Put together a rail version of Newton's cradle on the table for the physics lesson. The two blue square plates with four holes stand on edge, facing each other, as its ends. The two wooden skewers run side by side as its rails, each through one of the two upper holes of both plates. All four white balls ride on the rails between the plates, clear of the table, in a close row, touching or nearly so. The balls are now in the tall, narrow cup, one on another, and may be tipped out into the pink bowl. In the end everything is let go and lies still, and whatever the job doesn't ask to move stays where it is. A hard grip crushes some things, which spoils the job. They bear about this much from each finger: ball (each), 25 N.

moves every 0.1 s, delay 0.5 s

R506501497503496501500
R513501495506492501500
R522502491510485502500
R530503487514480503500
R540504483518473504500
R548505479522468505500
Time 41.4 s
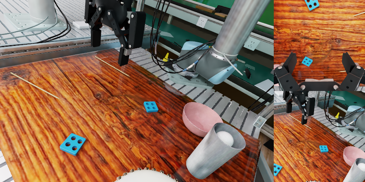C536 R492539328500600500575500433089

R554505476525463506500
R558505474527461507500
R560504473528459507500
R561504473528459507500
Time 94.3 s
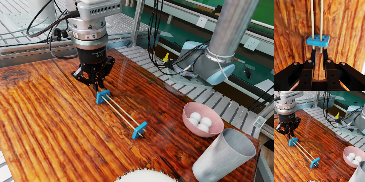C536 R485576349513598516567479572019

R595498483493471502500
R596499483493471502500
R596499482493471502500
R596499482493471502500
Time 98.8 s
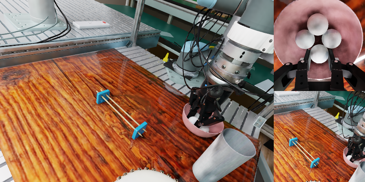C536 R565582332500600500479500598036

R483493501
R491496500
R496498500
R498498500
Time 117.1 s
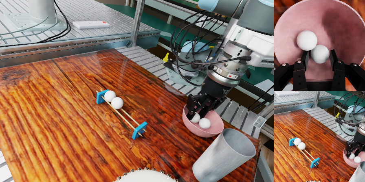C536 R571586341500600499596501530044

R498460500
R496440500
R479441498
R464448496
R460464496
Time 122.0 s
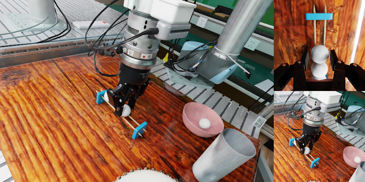C536 R508580330499600499569501572045

R517453501500493500500
R540459502500484500500
R559469503500476500500
R575482504500470500500
R585492506500466500500
R591497507500464500500
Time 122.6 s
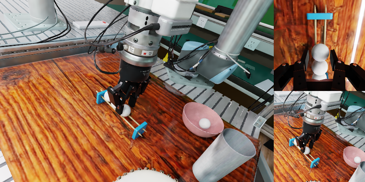C536 R509577330500600500569500573045

R593500507500463500500
R594501508500463500500
R594502508500463500500
R593502508500463500500
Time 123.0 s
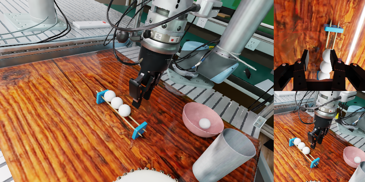C536 R521569331500600500555500583045

R592502508500464500500
R582502507500467501500
R573501506500471501500
R558501505500477501500
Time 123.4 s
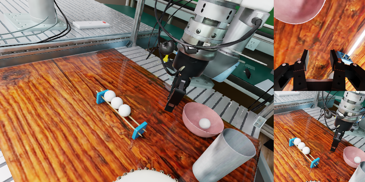C536 R543569332500600500528500596045

R546500505500482500500
R531500504500488500500
R519500503500492500500
R511499502500496500500
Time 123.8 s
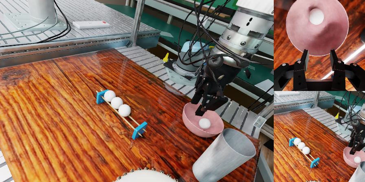C536 R564569334500600500498500600045

R506499501
R503499500
R502499500
hold
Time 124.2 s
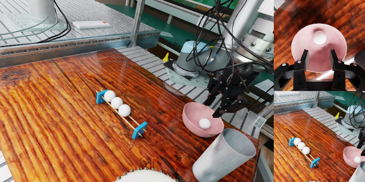C536 R576570335500600500482500598045

hold
hold
hold
hold
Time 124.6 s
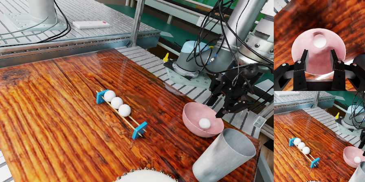C536 R578570335500600500480500598045

R500508500
R501516500
R501531499
R501544500
R501545500
R501541500
R501533501
R501527501
R501519501
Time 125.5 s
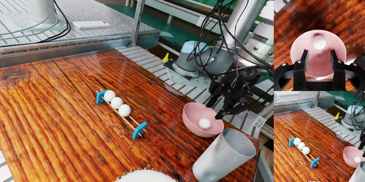C536 R578572335499600499480500598045

R500513501
R500508501500499500491
R500505500500499500491
R500503500500499500491
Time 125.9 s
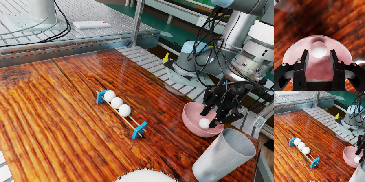C536 R578582335499600499480500598045

R500502500
R500502501501500499494
hold
R500493501
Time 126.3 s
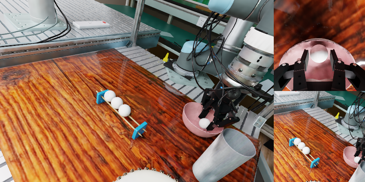C536 R579585335499600499480500598045

R500484501
R498461500
R496440499
R479441498
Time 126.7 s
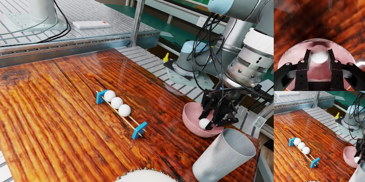C536 R579586335499600499479500598037

R463448498
R460463499
R461476499
R472486500
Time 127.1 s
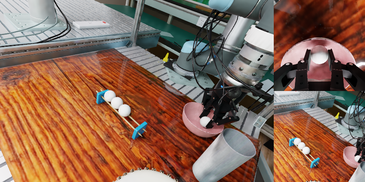C536 R578582335500600501479499598036

R482492500
R490496500
R495497500
R497498499
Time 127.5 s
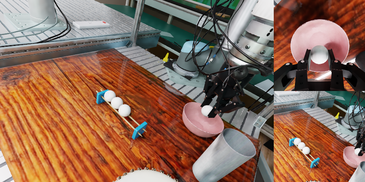C536 R572570335501600501479499598036

R499498499
hold
hold
hold
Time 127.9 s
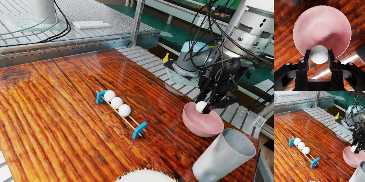C536 R567568335500600500479500598036

hold
hold
R495500499500503500500
R489500498500506500500
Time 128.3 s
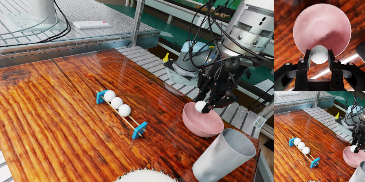C536 R566568334500600500479500598036

R474500495500514500500
R460500492500522500500
R445499488499530501500
R434499485499536501500
R427499484499539501500
R423499483500541500500
R421499483500542500500
R420499483500543500500
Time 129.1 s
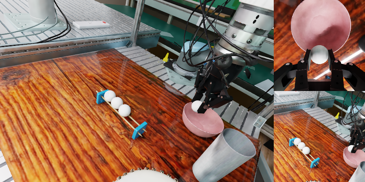C536 R561567333500600500489500599036

R421499483500543500500
R421500483500543500500
R435512486499535500500
R447524489499528500500
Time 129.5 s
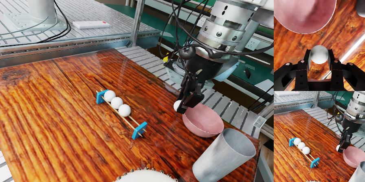C536 R545567329500600500520500598036

R465532493499518500500
R479537496500511500500
R488532499500506500500
R494527501500503500500
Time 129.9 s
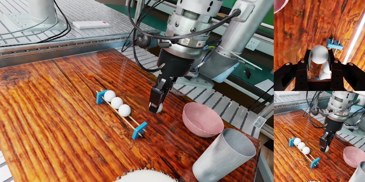C536 R526567325500600500553500585036

R496519502
R496514503
R497509502
R498506502
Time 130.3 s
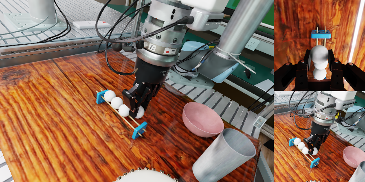C536 R516573323499600500568501573036

R498504501
R499502501
R499502501
hold
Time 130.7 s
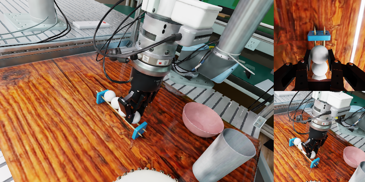C536 R515578323499600500569501572036

R499501501500500500509
R499500501500500500509
R500500501500500500509
R500500500500500500509
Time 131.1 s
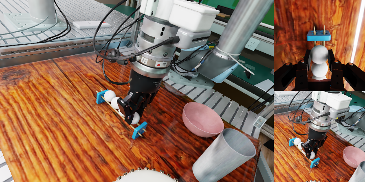C536 R515579323499600500569501572036

R500500500500500500506
hold
hold
R500491500500500500540
R500483500500500500540
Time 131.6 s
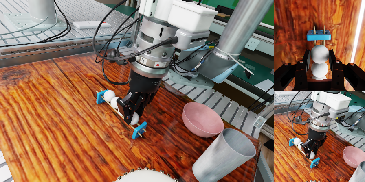C536 R515580323499600500569501572039

R500461500500500500540
R500440500500500500540
R500429500500500500536
R500423500500500500521
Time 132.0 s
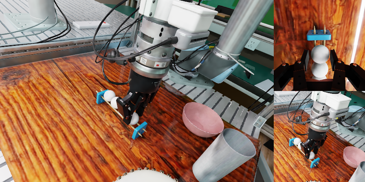C536 R515580323499600500569501572045

R501434500500500500506
R501447500
R501464500
R501478500
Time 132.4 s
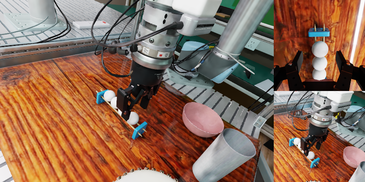C536 R515572323500600500569500572075

R501487500
R501493500
R501496500
R501497500
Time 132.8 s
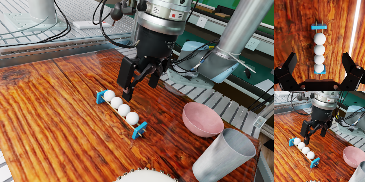C536 R514557323500600500569500572089

hold
hold
hold
hold
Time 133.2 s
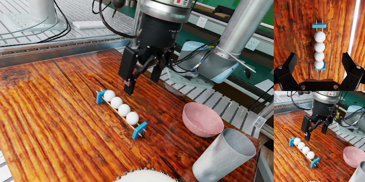C536 R514553324500600500569500572089

hold
hold
hold
hold
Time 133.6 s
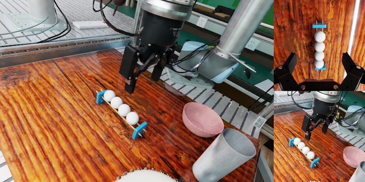C536 R515552324500600500569500572089

hold
hold
hold
hold
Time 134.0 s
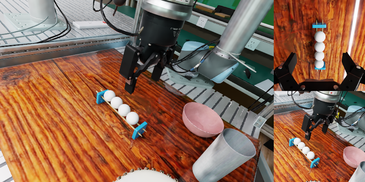C536 R515552323500600500569500572089

hold
hold
hold
hold
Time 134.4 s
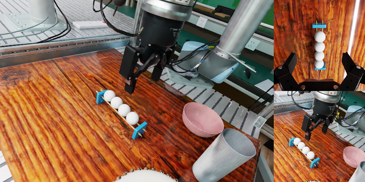C536 R515552323500600500569500572089

done
